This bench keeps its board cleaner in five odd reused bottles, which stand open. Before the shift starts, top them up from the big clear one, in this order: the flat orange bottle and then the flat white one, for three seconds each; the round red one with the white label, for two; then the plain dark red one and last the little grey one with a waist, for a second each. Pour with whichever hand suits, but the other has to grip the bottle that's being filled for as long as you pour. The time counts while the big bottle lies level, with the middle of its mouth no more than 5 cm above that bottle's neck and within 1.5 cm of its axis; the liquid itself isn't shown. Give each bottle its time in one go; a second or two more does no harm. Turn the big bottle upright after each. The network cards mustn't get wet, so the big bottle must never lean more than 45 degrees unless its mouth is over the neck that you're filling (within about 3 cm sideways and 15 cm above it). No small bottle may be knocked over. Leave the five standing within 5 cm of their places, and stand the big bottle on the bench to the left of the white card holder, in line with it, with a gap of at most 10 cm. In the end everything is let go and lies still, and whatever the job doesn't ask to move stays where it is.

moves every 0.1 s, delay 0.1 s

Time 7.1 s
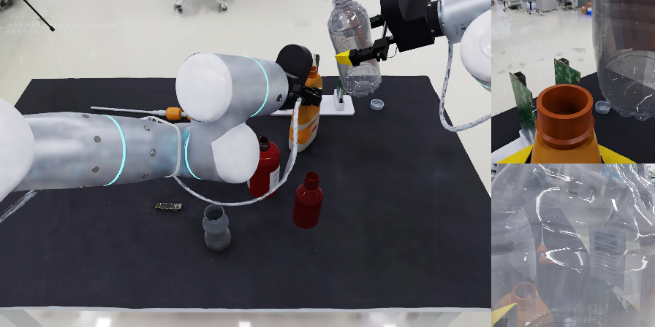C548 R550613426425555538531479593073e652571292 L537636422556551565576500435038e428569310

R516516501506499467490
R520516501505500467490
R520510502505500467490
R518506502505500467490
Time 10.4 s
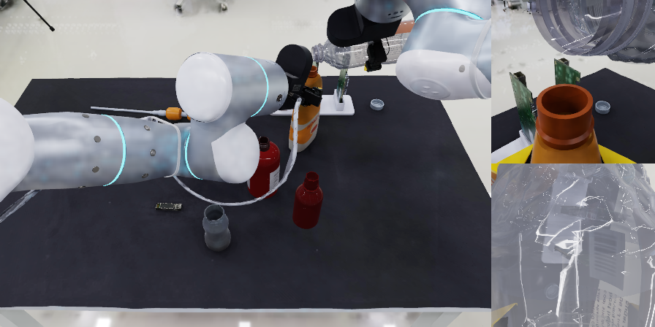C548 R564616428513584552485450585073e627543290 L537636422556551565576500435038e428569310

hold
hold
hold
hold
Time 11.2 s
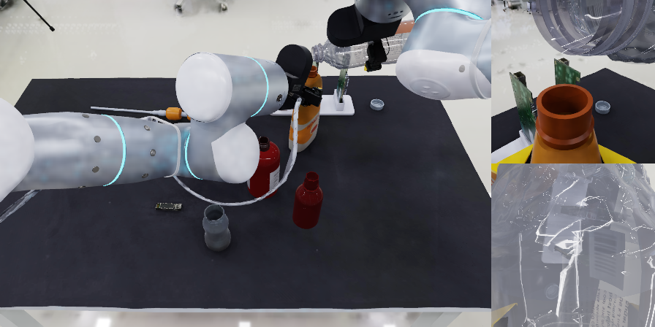C548 R564616428513584552485450585073e627543290 L537636422556551565576500435038e428569310

hold
hold
hold
hold
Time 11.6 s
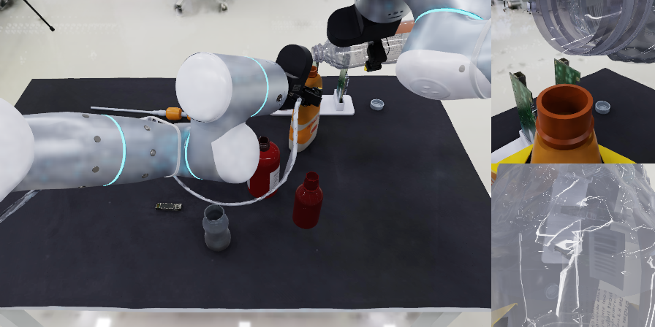C548 R564616428513584552485450585073e627543290 L537636422556551565576500435038e428569310

hold
hold
R500502500499500503490
R499503500499500506490
R499505500498500513490
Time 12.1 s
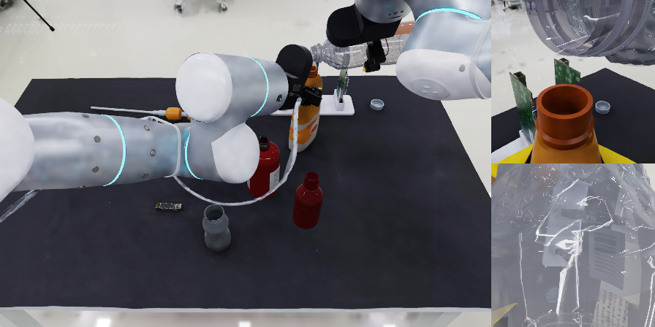C548 R563617428510585551487450586073e628543290 L537636422556551565576500435038e428569310

R499506499497501519490
R500505500496502525490
R497505499495501529490
R495500500495501531490
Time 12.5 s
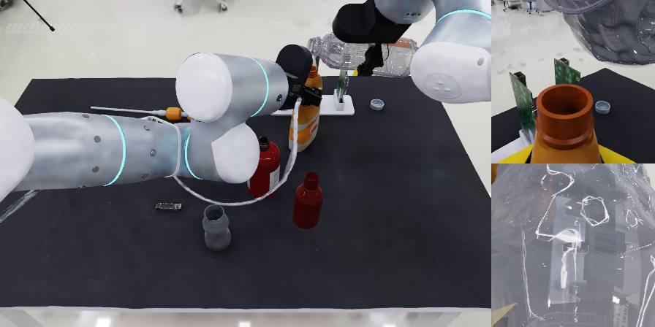C548 R558620427484587547501453588073e634547290 L537636422556551565576500435038e428569310

R492497500494501532490
R490492499495501530490
R487489499496501528490
R484479502496500522490 L500500500500500500538
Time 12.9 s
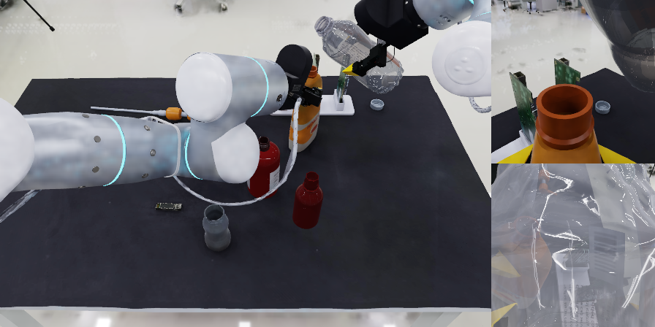C548 R554618426449575541520464591073e642555291 L537636422556551565576500435038e428569310

R482469507497500518490 L500500500500500500538
R478455513500500515490 L500500500500500500531
R476452514500500513490 L499498501500500500511
R475456513500499511490 L498496500
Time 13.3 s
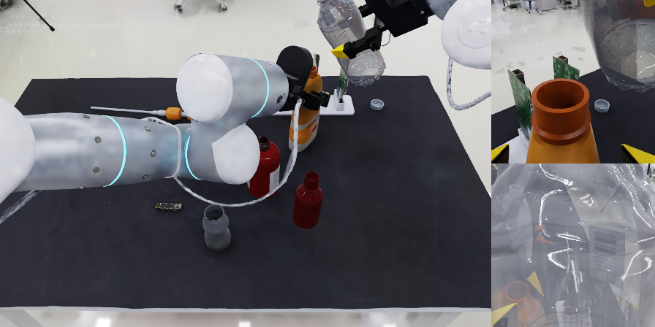C548 R547607428432563538528473592073e644560293 L537637422556552565576500435074e428569310

R474460513501498510490 L497495498
R471465512500497511490 L492490493
R469469511500497512490 L488487487
R467475511500497512490 L479477477
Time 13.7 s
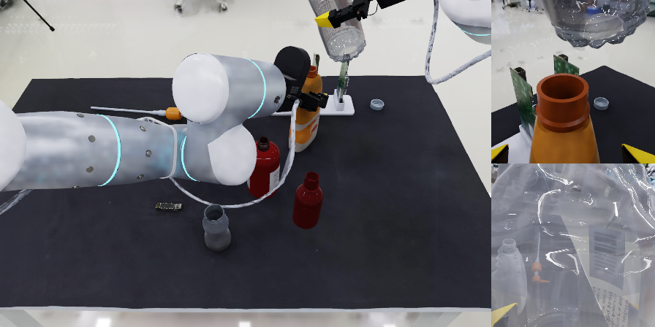C548 R535591433422551536529478593073e638564298 L534635419556552565576500435074e425564308

R464480509499496512490 L472470468
R461487506498495512490 L467468468
R459491503498495513490 L465470470
R458498499496495512490 L453479474500499499500
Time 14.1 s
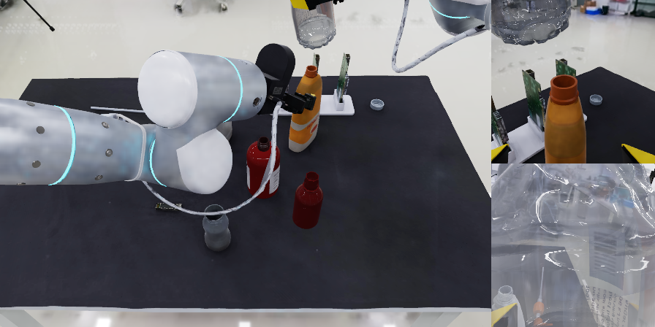C548 R522585436412538530526484595073e632570305 L523626407556552565576500435074e414553302

R459503496495496511490 L442487476499499498500
R461506493495496511490 L432496483499497498500
R461508491495495510490 L429500489499495497500
R467509492495496509490 L429508502500493499500
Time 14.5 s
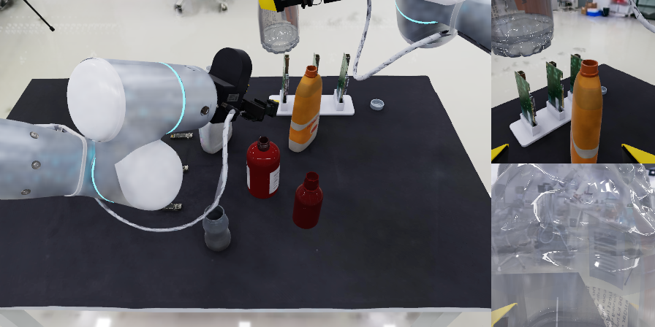C548 R508587434407528524523492597073e626576309 L505624399556551565576499435074e398548297

R472509492495497507490 L428513515500491500500
R481506494497498505490 L437514520500491501500
R489503497498499504490 L446513521500492501500
R496500499 L465509518500495501500
